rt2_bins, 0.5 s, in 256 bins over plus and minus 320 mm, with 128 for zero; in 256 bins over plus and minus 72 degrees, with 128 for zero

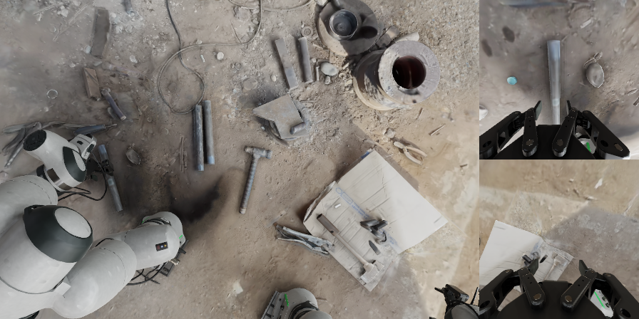R 277 -595 248, 0 0 -100, -97 -25 0, 89. L 73 609 80, -18 -19 -96, 74 -68 0, 59. Camera 303 144 1172, 8 3 -100, 49 -87 1

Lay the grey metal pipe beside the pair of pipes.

0 128 128 128 128 128 128 0 125 124 111 128 128 128 210
